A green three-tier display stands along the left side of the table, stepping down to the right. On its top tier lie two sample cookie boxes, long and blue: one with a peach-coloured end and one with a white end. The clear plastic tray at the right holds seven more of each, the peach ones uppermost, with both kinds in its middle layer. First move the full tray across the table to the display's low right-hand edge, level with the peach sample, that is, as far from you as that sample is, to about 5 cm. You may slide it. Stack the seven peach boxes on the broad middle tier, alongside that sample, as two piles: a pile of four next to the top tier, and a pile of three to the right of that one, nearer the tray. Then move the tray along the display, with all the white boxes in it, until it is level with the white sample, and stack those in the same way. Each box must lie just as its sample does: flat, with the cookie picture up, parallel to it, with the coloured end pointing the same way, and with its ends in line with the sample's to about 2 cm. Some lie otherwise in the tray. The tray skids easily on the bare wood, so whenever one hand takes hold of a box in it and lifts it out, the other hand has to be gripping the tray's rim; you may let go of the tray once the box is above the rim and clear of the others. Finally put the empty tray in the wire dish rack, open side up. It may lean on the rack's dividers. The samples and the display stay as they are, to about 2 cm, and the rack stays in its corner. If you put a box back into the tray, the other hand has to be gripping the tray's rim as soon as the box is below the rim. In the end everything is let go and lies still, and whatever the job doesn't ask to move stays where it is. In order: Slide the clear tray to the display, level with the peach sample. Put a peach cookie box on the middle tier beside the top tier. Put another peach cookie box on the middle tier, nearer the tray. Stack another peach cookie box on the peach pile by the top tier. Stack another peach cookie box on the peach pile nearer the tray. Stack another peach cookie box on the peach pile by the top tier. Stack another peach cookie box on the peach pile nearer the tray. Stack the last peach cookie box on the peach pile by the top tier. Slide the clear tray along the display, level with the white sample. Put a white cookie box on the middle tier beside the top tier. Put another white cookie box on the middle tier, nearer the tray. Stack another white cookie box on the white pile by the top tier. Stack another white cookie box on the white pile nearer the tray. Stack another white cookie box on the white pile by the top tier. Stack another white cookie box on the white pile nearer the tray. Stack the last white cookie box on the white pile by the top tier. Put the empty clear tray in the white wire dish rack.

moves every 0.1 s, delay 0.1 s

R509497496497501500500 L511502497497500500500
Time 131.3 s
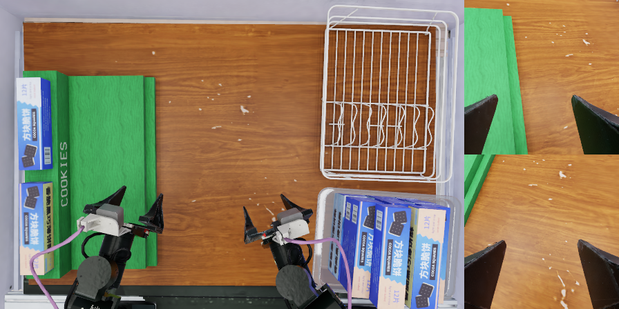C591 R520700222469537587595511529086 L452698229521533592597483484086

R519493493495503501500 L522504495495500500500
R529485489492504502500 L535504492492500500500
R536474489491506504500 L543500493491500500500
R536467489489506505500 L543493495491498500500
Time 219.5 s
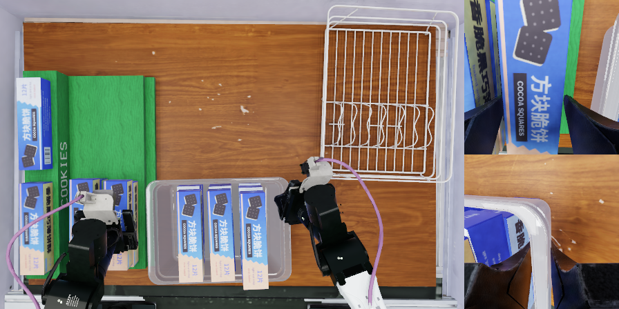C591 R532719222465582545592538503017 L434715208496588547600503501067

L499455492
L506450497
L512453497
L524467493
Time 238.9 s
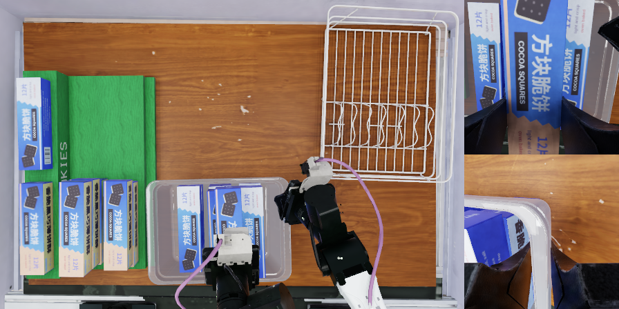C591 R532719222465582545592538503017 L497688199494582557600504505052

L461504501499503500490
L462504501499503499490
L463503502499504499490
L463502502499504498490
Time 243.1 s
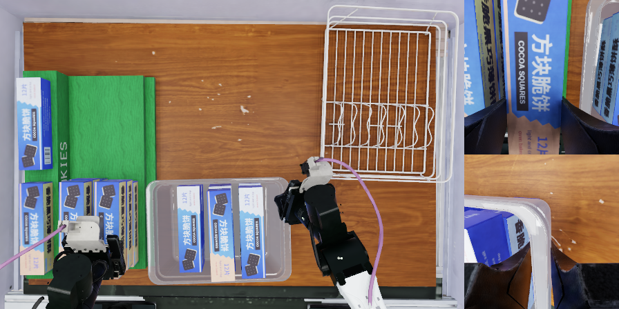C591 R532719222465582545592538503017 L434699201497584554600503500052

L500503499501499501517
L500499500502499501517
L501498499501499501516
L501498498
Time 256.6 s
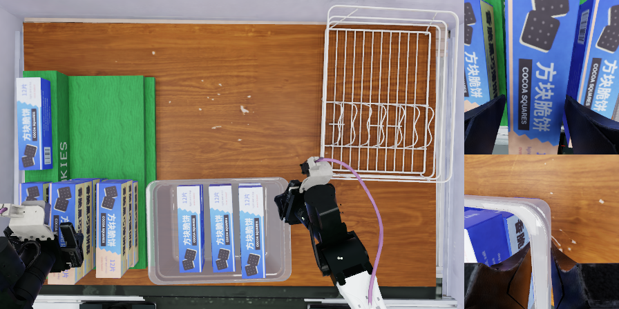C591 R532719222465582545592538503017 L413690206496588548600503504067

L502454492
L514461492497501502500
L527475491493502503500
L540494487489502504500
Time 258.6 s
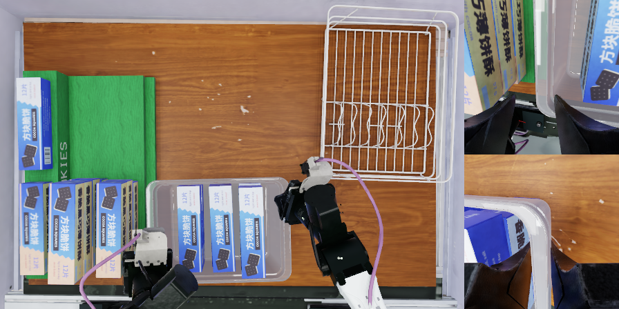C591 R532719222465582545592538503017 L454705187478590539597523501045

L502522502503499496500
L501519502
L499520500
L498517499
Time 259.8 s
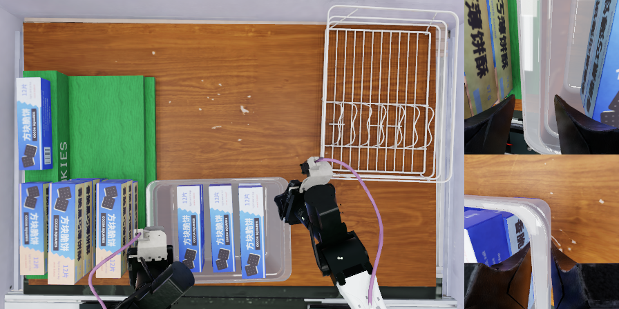C591 R532719222465582545592538503017 L454718187482589542598519502045

L497502498
L496501498
L496501497
L496501497
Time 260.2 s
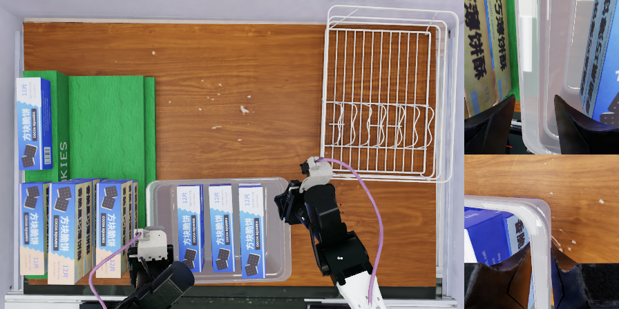C591 R532719222465582545592538503017 L454718187482589542598518502045

L496501496
L496501497
L496501497
L496501497
L497501498
L498501499
hold
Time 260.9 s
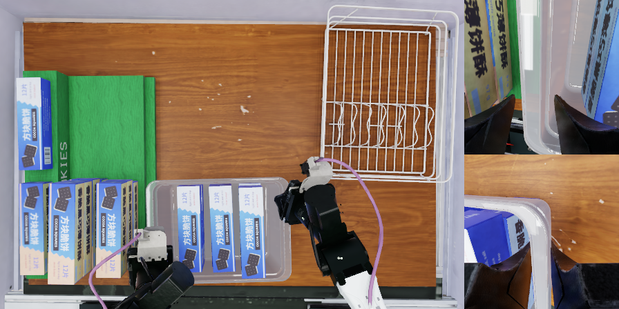C591 R532719222465582545592538503017 L454718186482589541598519502045

hold
hold
hold
L500500500500500501460
L500500500500500501460
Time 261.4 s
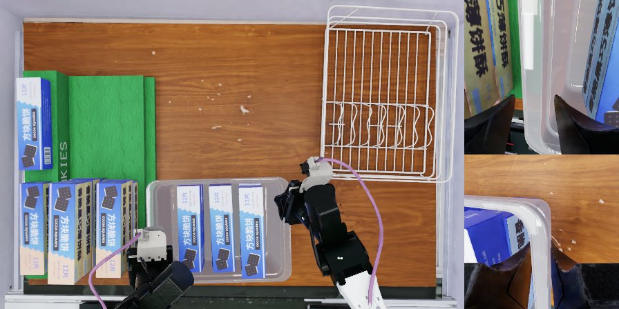C591 R532719222465582545592538503017 L455718186483590541598517502034

L497500500500500502467
L494500500500501504472
L495500500500501504472
L495500500500501504472
R499495501 L495497500501501504490
R498491503502499501490 L495494501501501503490
R496481506504499502490 L495487503502501503490
R494471509506499503490 L495480504503500503490
R492463515507499504490 L496474509504501503490
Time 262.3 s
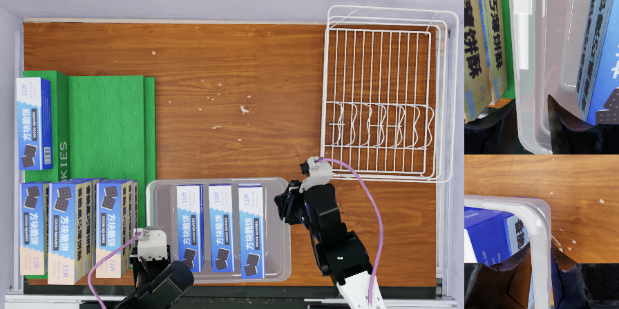C591 R532719222465582545592538502017 L455718186484590541599516503029

R491455523509499505490 L496470515505501503490
R492457532510500505490 L497474523505501502490
R492463536510499505490 L498480529504502502490
R493472545508499505490 L500486538503503502490
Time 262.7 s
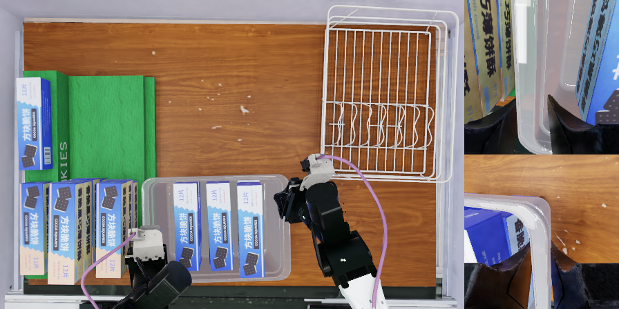C591 R531712226464580548592539505017 L454712191482588543598517506029

R494478552507500504490 L500490545502504501490
R494479552507500504490 L501492546502504501490
R495477553507500504490 L501491548502504501490
R496475553507500504490 L502490549503504500490
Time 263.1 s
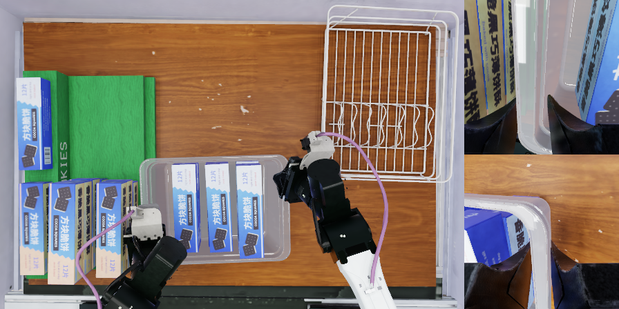C591 R530712238463580548592539505017 L454712203481588543598518506029

R496474554507500504490 L502489550503504500490
R496474555508500504490 L502489552503505500490
R497474554507500504490 L502489552503505500490
R497473552507500504490 L503488551503505500490
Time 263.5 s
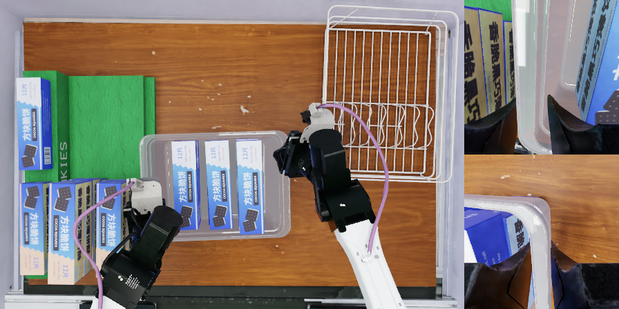C591 R531712253463580548592539505017 L454712217481588543598518506029

R497472553507500504490 L502489551503505500490
R498472552507500504490 L502488551503505500490
R498472549507500504490 L502487548503505500490
R498472544507500504490 L502487544503505500490
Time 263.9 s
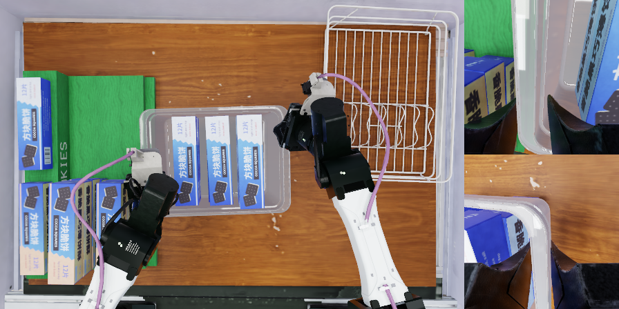C591 R531712267464579549592539505017 L454712231481588543598518506029

R499472538506500503490 L503487540503505500490
R499472532506500503490 L503487534503505499490
R499472527506500503490 L503486530503505499490
R499475519505500503490 L502487522503505500490
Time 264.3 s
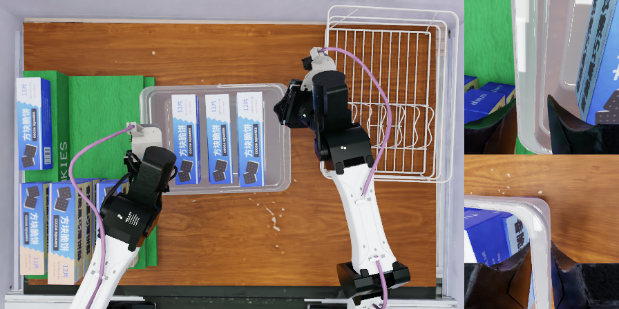C591 R531712278464578550592539505017 L454712242481588544598518506029

R500477514504500503490 L503488518502505500490
R502488506502500502490 L503496509501505500490
R504497500499500501490 L503503504499505500490
R505507496497501500490 L503510500498505500490
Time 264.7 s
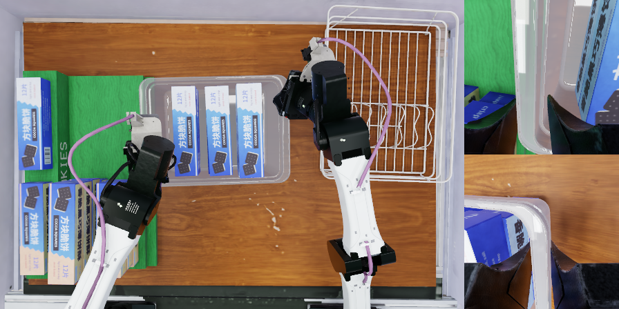C591 R531713280464579549592539504017 L454713245481588543598518506029

R506515494496501500490 L502516498497505500490
R505515495497501500490 L501515499498504501490
R507511496499501499490 L501513500499504501490
R510502496499502497518 L502506503501504501516
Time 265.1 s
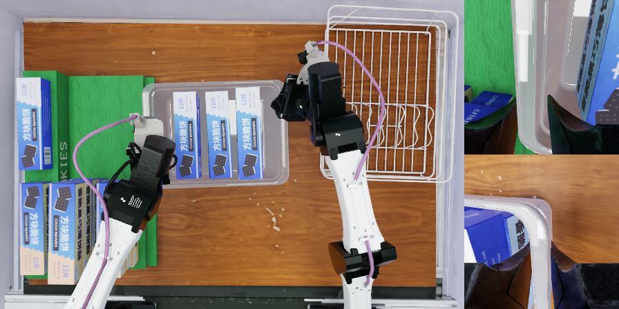C591 R530719279462581546591541504017 L454718243482590539598518505029

R510502496499502497518 L502505503501504501516
R510502496498502497516 L502503502501504502516
R510504493497502497500 L506501504502503499500
R511505491495502496500 L508501505502502497500
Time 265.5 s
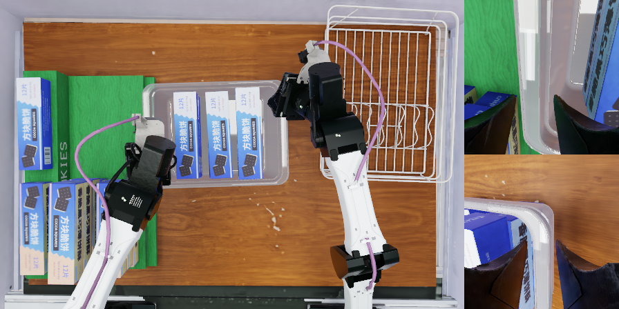C591 R530718281462579548591541505034 L452719242480590539598521502044

R511506490495502496500 L508501505502501497500
R511506491495502496500 L507501505502501497500
R510505491495502497500 L506490503502500497500
R508505492496501497500 L505480500502500497500
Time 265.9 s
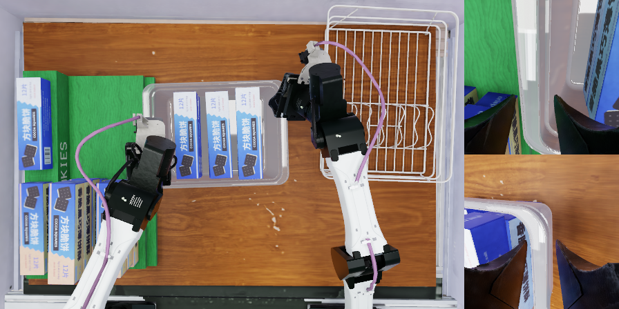C591 R531718280464580548592540503034 L452719242480590539598521501044

R505505494497501498500 L505466500502500497500
R502505496 L505453501502500497500
R499503498 L513450510506501498500
R499503499 L521455516508502499500
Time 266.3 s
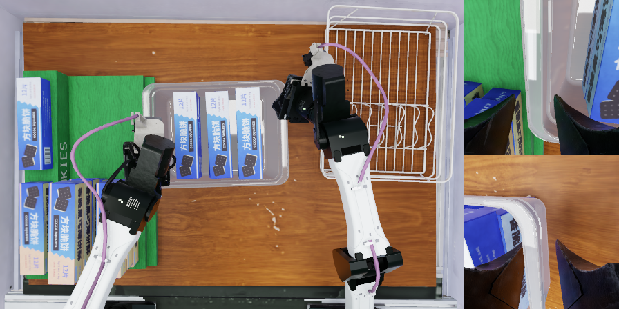C591 R533719278465581546592538502034 L453710244481589541598521501044

R499503499 L530469517507502498526
R499503499 L536479518505501496526
R499503499 L536487522505500493520
R499503499 L534488525506499491500
